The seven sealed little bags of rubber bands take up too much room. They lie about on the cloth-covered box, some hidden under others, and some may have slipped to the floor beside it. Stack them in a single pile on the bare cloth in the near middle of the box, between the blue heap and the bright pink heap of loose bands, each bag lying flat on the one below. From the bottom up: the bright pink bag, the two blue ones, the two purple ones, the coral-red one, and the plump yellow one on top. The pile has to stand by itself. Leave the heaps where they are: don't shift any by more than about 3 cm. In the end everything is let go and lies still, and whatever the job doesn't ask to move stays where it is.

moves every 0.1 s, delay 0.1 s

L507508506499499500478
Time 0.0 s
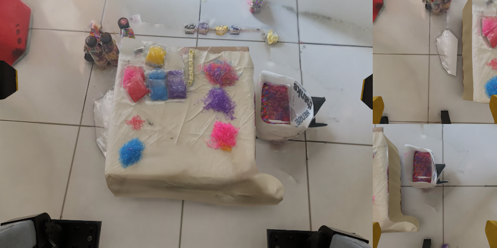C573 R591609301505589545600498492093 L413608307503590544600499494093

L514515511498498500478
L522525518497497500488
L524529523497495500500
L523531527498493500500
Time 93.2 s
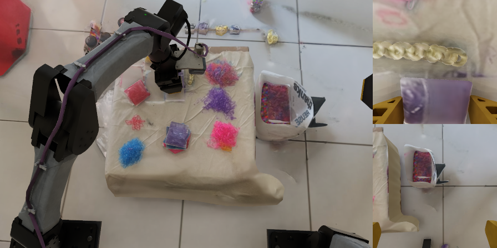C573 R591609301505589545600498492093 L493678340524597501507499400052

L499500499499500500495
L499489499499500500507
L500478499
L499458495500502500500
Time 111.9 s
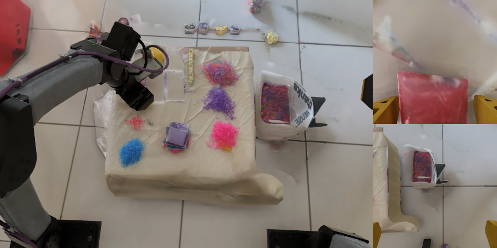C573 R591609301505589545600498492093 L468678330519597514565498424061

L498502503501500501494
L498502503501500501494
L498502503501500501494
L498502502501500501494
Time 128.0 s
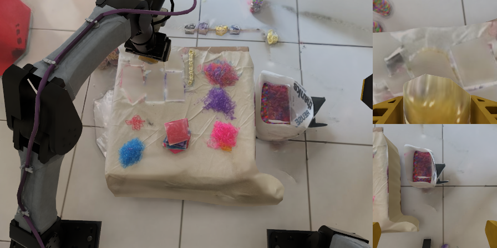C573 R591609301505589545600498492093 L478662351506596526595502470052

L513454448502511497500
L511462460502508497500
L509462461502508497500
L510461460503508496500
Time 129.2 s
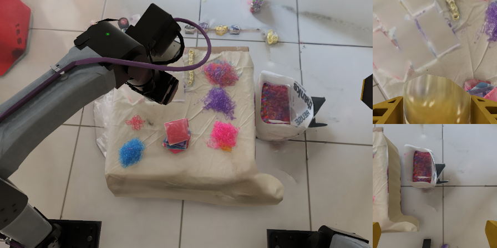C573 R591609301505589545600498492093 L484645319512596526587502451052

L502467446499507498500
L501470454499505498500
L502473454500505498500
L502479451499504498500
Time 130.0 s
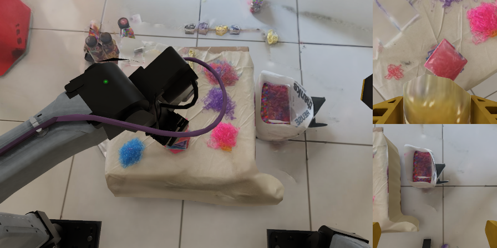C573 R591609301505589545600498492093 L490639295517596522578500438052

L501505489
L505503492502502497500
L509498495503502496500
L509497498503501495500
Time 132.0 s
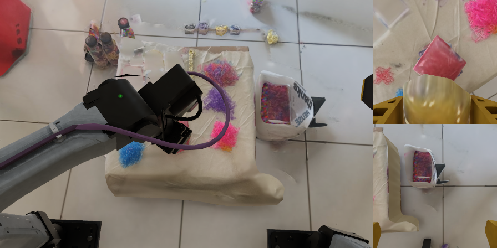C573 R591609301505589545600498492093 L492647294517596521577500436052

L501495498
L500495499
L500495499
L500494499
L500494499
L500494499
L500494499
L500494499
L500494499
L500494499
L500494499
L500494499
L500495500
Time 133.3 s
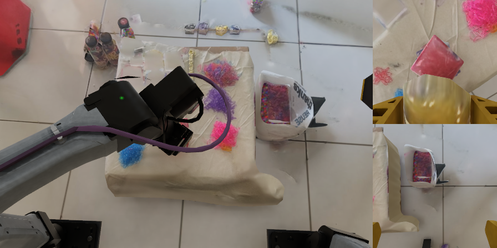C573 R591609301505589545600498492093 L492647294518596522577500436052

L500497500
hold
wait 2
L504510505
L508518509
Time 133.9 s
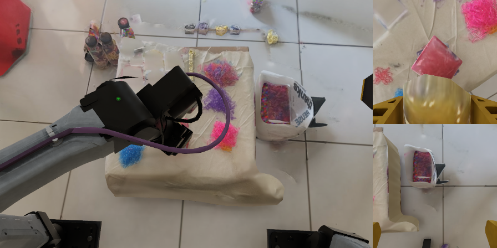C573 R591609301505589545600498492093 L492646294519596522577500436052

L509521511
L510525512
L509528511
L508528510498500503500
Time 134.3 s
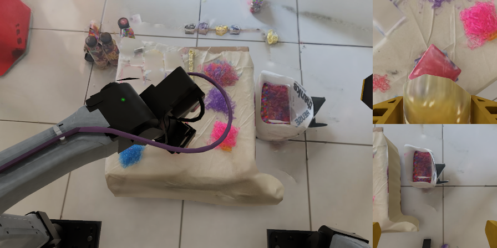C573 R591609301505589545600498492093 L495649296520595524577499436052

L506524508498500503500
L505521508
L504520507
L504521506
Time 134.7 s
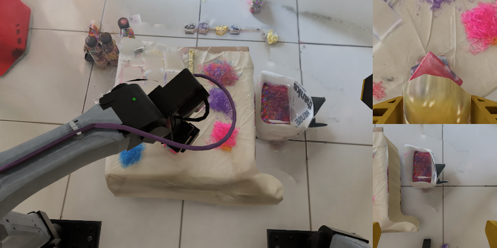C573 R591609301505589545600498492093 L497652297520595524577499436052

L502522505498500502500
L501521505498500503500
L501520505498500503500
L502518505498500503500
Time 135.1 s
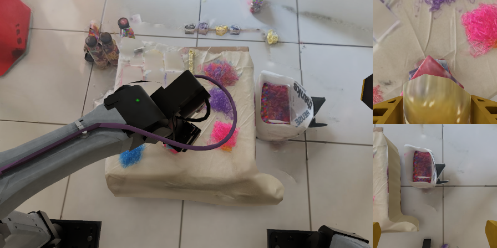C573 R591609301505589545600498492093 L497654297521595524577499436052

L501516504498500503500
L500515503498500503500
L499515503498500503500
L499515503498500503500
L499515503498500503500
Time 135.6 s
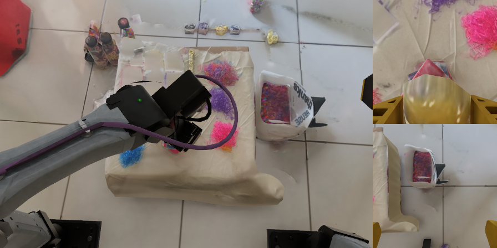C573 R591609301505589545600498492093 L498655298521595524577499436052

L499514503498500503500
L499514502497500503500
L499514502497500503500
L499514502497500503500
L499514502497500503500
L498514502497500503500
L499512502498500503500
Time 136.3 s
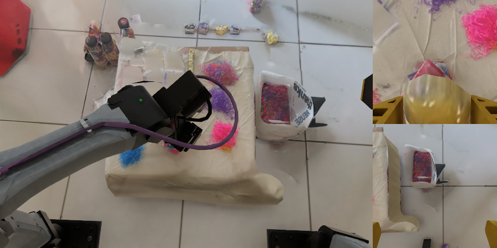C573 R591609301505589545600498492093 L498656298520595523577499436052

L499507502
L499503502
L499503502
L499503502
L499503502
L499503502
L499503502
L499503502
L499502502
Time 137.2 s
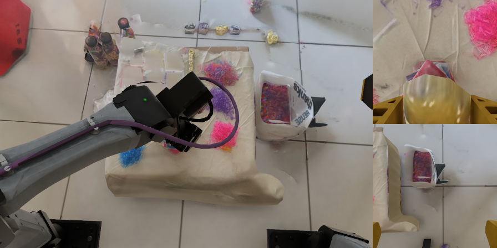C573 R591609301505589545600498492093 L498658298519596522577500437052

L500501501
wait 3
L500500501
L499500501
hold
hold
L499500501500501500520
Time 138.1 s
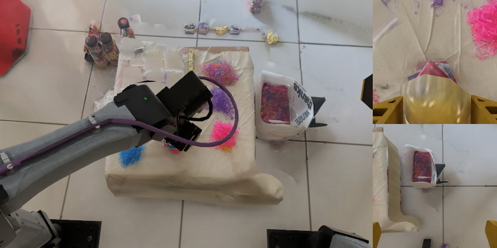C573 R591609301505589545600498492093 L497658298518596522578500437052

L500500500500501500520
L500500500500501500513
hold
hold
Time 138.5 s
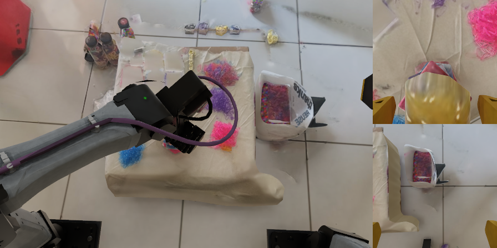C573 R591609301505589545600498492093 L497658299518596522577500437071

hold
L500489500
L500479500
L490464503500495500500
L479451506501490499500
L464456508500486500500
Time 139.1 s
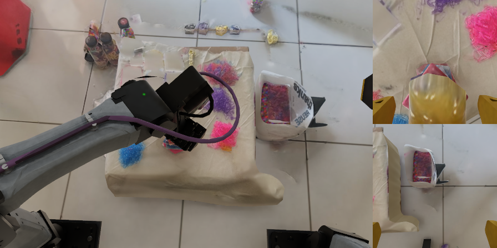C573 R591609301505589545600498492093 L498653301519595524579500438071

L453462507500484500500
L451466506501484500500
L451472506502485500500
L450478505501485501500
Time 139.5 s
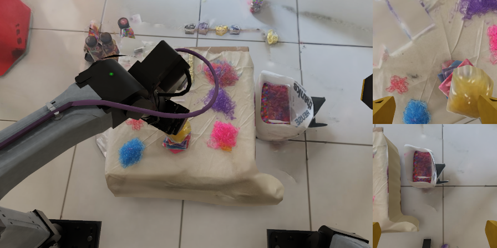C573 R591609301505589545600498492093 L486645307517595527587499451071

L450485504500485502500
L450487503500485502500
L450487503500485502500
L452486502501486501500
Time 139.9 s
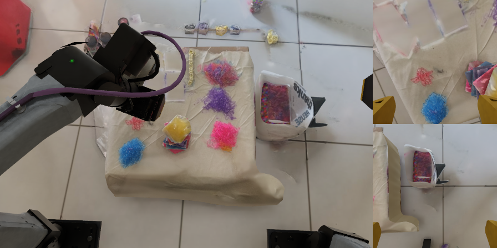C573 R591609301505589545600498492093 L472643312512595529593499464071

L451485503501486501500
L453486501501486501500
L457487500500488501500
L471489495500492501500
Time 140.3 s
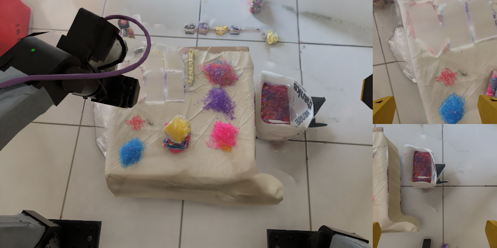C573 R591609301505589545600498492093 L458641317508594532598499479071

L476490494500494501500
L478490493500495501500
L476489493500495501500
L478489493500495501500
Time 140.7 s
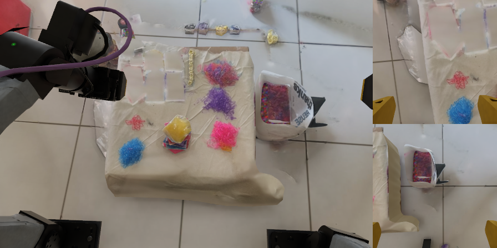C573 R591609301505589545600498492093 L453640319506594533599499485071

L484489491500497501500
L487490491
L487489491500498501500
L487489491
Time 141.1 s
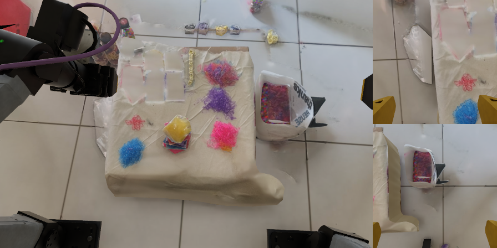C573 R591609301505589545600498492093 L448640321504594533599499489071

L487488492500497501500
L488488492
L491488491
L493488491
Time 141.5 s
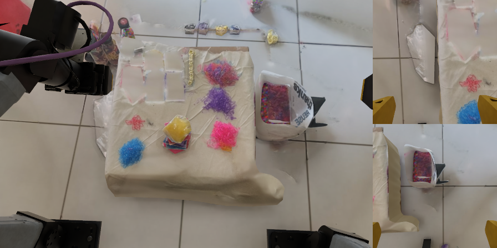C573 R591609301505589545600498492093 L446640321503594533600500492071

L496488491
L496487491
L496488491
L496488491
L496487491
L496487491
L496487491
L496487491
L496487491
L497488493
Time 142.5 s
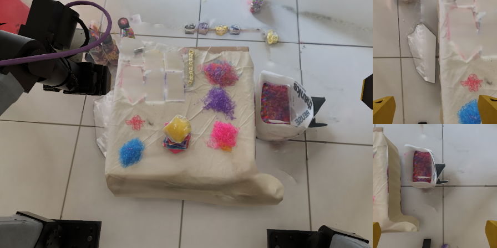C573 R591609301505589545600498492093 L445640321503594533600500492072

L497491496
L498495499
L499497501
L500497501
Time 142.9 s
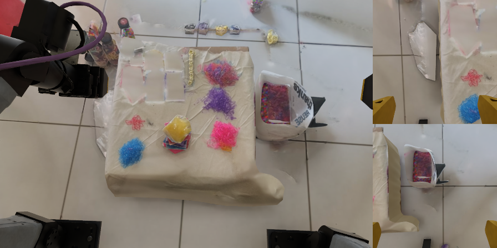C573 R591609301505589545600498492093 L444638318503594533600500492072

L500497502
L500497502
L500497502
L500497502
L500497502
L500497502
L500497502
L500497502
L500498502
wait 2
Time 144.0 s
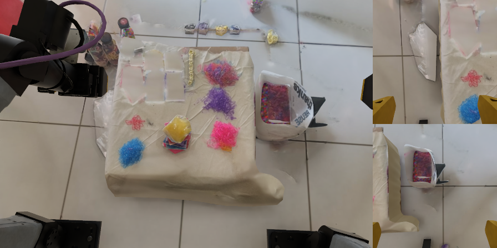C573 R591609301505589545600498492093 L444637319503594533600500492072

hold
hold
hold
hold
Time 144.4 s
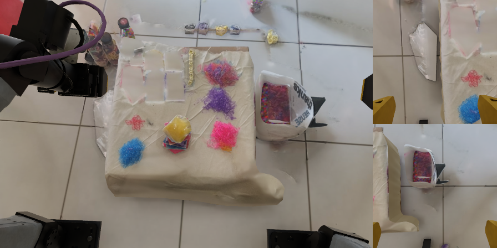C573 R591609301505589545600498492093 L444637319503594533600500492072

hold
hold
hold
hold
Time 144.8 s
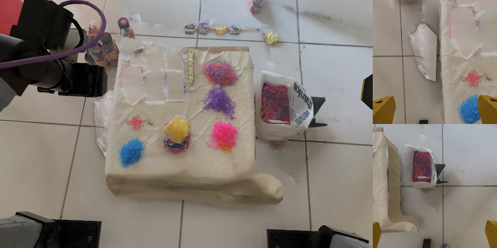C573 R591609301505589545600498492093 L444637319503594533600500492072

hold
hold
hold
hold
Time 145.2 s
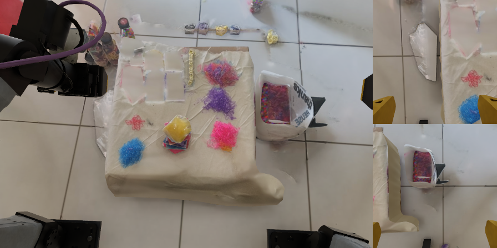C573 R591609301505589545600498492093 L444637319503594533600500492072

done
